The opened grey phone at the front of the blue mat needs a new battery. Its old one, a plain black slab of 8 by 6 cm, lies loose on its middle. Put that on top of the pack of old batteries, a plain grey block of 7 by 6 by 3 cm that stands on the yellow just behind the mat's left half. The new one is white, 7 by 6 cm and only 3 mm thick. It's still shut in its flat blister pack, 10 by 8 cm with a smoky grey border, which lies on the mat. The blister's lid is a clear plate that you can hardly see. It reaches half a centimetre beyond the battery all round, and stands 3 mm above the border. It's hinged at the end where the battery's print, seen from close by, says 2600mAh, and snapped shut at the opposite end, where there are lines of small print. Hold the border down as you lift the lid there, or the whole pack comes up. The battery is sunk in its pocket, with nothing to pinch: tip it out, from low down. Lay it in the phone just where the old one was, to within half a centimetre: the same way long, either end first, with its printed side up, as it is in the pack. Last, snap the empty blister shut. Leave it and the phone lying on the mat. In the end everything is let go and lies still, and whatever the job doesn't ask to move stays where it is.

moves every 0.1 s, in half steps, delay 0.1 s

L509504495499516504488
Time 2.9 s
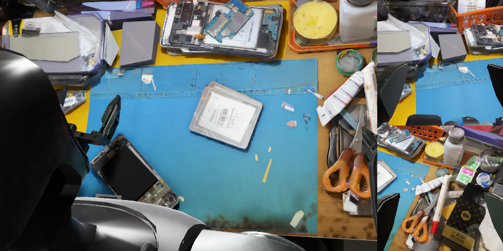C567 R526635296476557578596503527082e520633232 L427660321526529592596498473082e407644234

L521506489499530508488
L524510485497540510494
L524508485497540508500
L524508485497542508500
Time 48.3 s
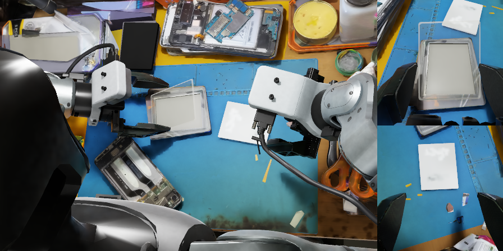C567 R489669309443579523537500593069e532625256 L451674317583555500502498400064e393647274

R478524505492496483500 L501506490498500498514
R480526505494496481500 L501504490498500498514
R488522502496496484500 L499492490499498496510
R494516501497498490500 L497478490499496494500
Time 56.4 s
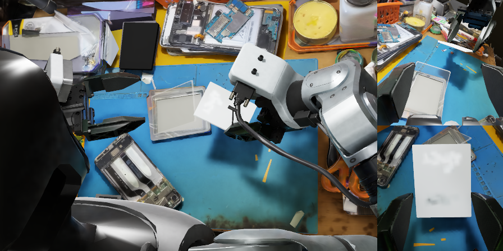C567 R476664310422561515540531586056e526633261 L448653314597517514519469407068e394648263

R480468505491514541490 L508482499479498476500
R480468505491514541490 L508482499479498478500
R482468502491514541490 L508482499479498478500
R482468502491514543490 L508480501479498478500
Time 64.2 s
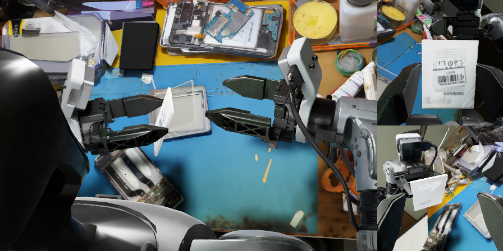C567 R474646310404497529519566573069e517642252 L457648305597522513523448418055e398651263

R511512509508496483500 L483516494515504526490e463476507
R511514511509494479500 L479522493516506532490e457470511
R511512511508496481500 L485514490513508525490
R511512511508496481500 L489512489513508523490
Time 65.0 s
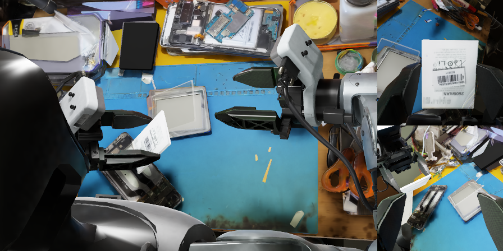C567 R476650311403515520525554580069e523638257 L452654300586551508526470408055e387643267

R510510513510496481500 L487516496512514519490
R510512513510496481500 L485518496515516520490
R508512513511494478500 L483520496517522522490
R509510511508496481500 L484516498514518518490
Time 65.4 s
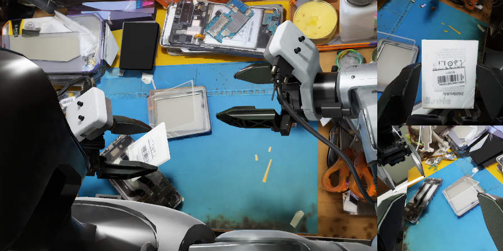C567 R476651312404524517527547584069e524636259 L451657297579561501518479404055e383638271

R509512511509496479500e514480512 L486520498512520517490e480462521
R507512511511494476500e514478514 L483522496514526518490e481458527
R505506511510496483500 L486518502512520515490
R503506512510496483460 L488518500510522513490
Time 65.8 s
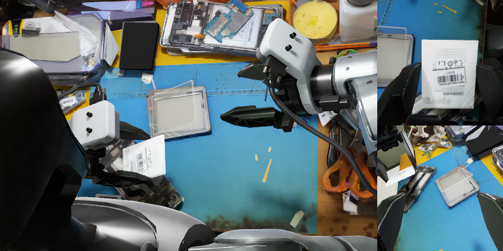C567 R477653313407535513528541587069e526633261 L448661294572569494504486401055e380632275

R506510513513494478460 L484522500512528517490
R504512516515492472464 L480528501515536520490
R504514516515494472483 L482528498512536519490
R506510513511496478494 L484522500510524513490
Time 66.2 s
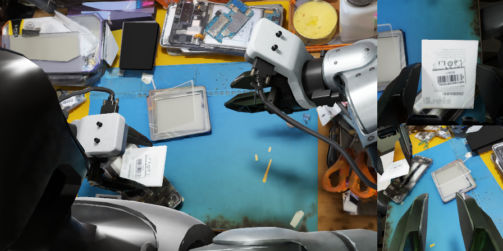C567 R476655314411545511527532591023e527632264 L447664292564575484486491401055e379628279

R506510513510496481500 L484520502508524513490
R504510516512496480500 L484520504510526513490
R504510516512498480500 L483518508512524513490
R504510514510498481500 L480518505509524511490
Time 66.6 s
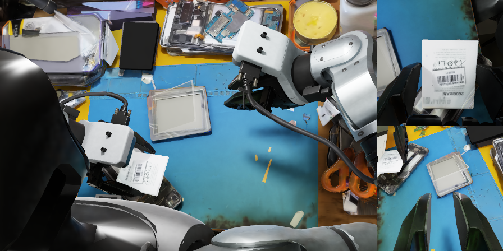C567 R475657314416553509526525593020e527631266 L445668291555580476470492405055e380627282

R502508514510496481500 L483516508511526511490
R502508516512496480500 L483514510511526511490
R506506513508500485500 L487510512509516507490
R506506513508500485500 L489508511509516505490
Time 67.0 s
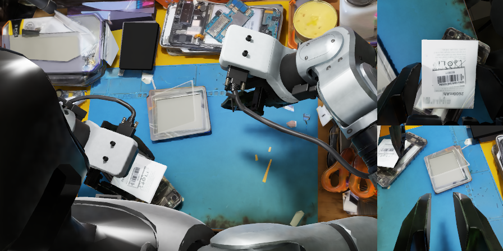C567 R474659314420560507523520595020e527630268 L443670290547583470456493411055e381626285

R504504516510500485500 L490508513509518505490
R504504518512498482500 L488508516511520507490
R504506516510498485500 L488508514509520507490e504490514
R504506516510498485500 L488506516509518505490
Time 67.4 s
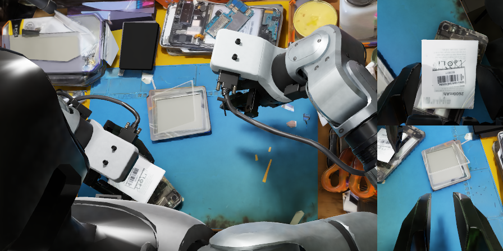C567 R473660315425566507522515596020e526629270 L441672290541585467446494416055e381625286

R504504516510500487500 L488506514509518505490
R504502516510500487500 L488508514509516505490
R504502518510500487500 L488506516509518505490
R502502518510500487500 L490506517508516503490
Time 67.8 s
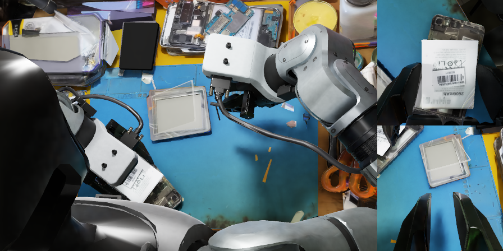C567 R473662315429570507520511597020e526629271 L440673290535586464436494423055e382625288

R502502518508500487500 L490504517508518503490
R502502516508498487500 L490504517508518503490
R502502518510498487500 L490504517508518503490
R502504518510498487500 L490506515509516505490
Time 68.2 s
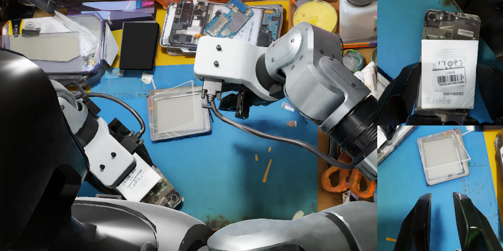C567 R472663315435575507518507598020e525628273 L438674290529587461427494432055e383625289

R502502518510500487500 L492504517509516505490
R504500516509502491500 L494502517508510503490
R506496515507502495500 L494500517508504501490
R506494517508502497500 L496500515508500501490
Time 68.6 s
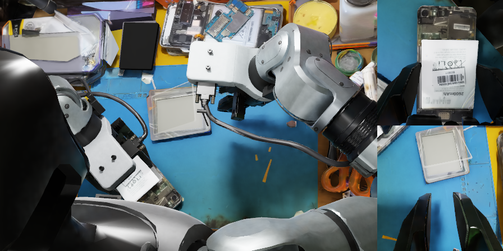C567 R471664315438578507516504599020e525628275 L438675290525588460422494437055e384625290

R506494517506504497500 L496500515506500501490
R506494517506504497500 L496500515506498501490
R506496513504504499500 L498500514506498501490
R505496509 L498498512
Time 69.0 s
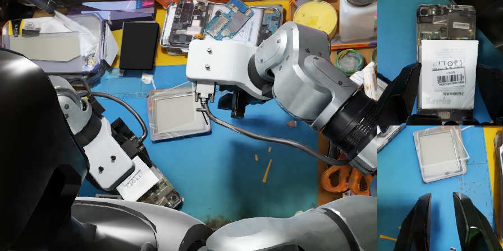C567 R472664316439579508517503599020e525628275 L437675291525588460422494438055e384625290

R503496508 L499498510
L501498506
hold
hold
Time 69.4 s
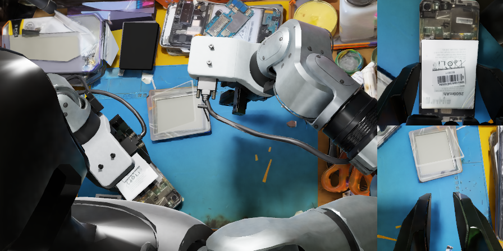C567 R472664317439579510518502598020e525628275 L437675292525589462423495437055e384625290

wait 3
L498506498
L496510497
L497514494
L496516497
L498512496
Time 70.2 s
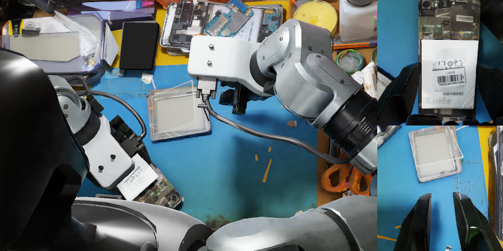C567 R472664317439578510518501598020e525628275 L437676292524590463422495437055e384625290

L499508496
L499504496
L499504496
L499504494
L499504494
L499502496
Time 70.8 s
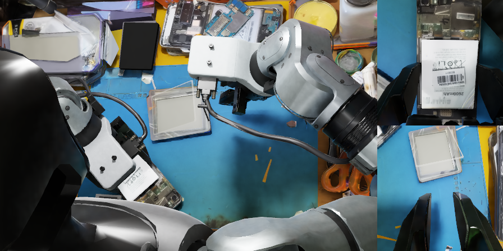C567 R472664317439578510518501598020e525628275 L436677292524590463422495437055e384625290

hold
hold
L500500500498500498514
L500500500498500498511
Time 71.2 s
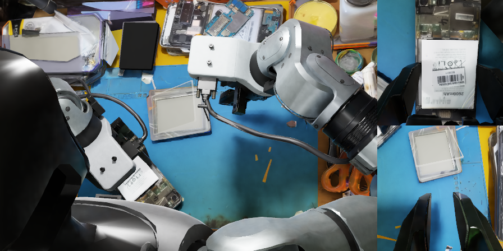C567 R472664317439578510518501598020e525628275 L436677291524589462422495437057e384626290

L500500500500500500507
hold
hold
hold
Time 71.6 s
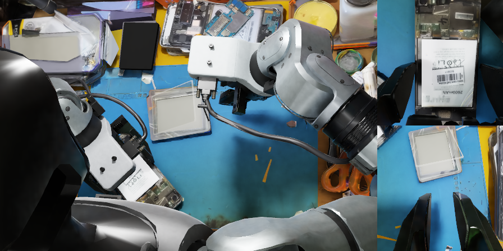C567 R472664317439578510518501598020e525628275 L436677292524589462422495437066e383625289

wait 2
L500478500497490494500
L500456498495480489500
L501450494490470481500
L507458491487466475500
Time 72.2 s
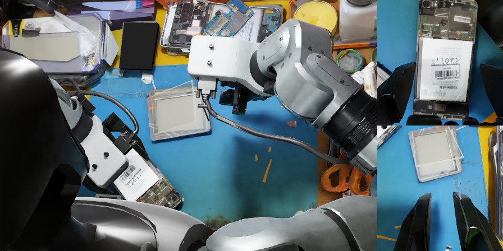C567 R472664317439578510518501598020e525628275 L436673291530588463427496431066e381622287

L507464491487464473500
L507466493487464473500
L509466495489464473500
L509466495489462473500
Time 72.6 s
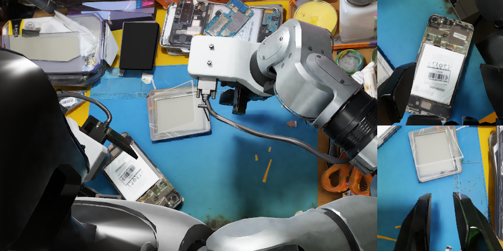C567 R472664317439578510518501598020e525628275 L435668289550579465444498417066e376615281

L508476499494476483500
L508484501497490490500
L506492503
L502496502
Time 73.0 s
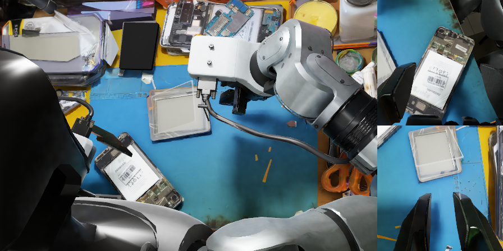C567 R472664317439578510518501598020e525628275 L436664289561573469455499411066e375610278

hold
hold
hold
hold
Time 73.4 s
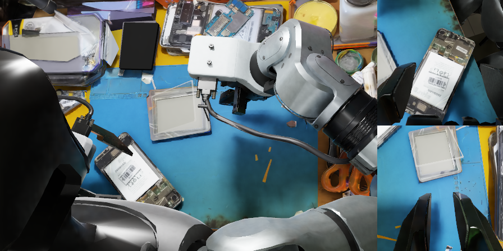C567 R472664317439578510518501598020e525628275 L436664289561573469456500410066e375610278

R488504500499498494500
R476508501499498490500
R470512500498498486500
R469514498498498486500
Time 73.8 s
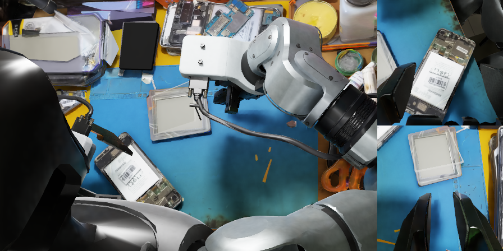C567 R470664318441580509517501599020e523628278 L436664289561573469456499410066e375610278

R472514500498498484500
R476512499498498486500
R478516499498498486500
R476518501498498486500
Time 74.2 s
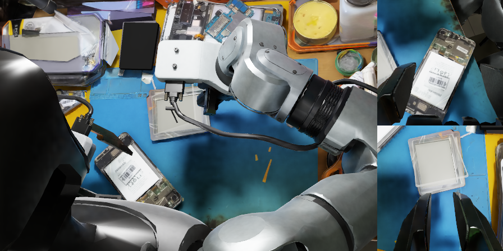C567 R464666318447585507515501599020e518628284 L436664289561573469456499410066e375610278

R474518503498498486500
R476518503498498484500
R480518503498498486500
R488524502499500490500
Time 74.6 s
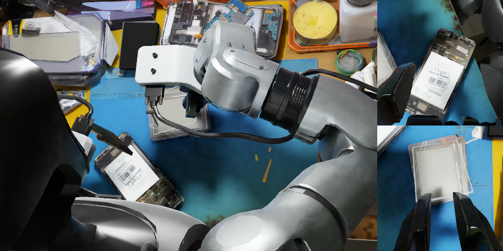C567 R459668318453588505513501599020e513628288 L436664289561573469456499410066e375610278

R496532501499500494500
R500524502
R500524502
R500528502
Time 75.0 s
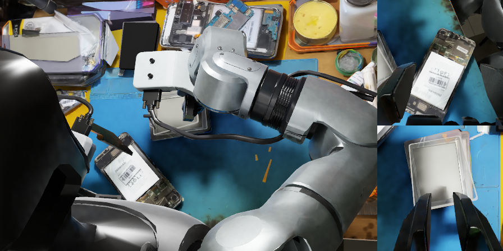C567 R459672318456590504514502599020e511629289 L436664289561573469456499410066e375610278

R498526500
R498526500
R500530500
R500526500
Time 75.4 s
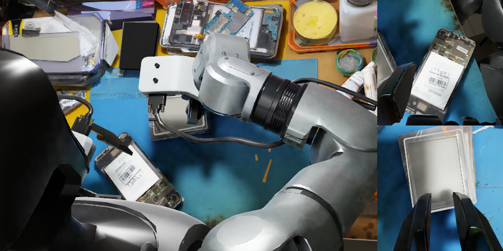C567 R459677318456590505514502599020e511631287 L436664289561573469456499410066e375610278

R498512500
R496504501
R498502498
R498502498
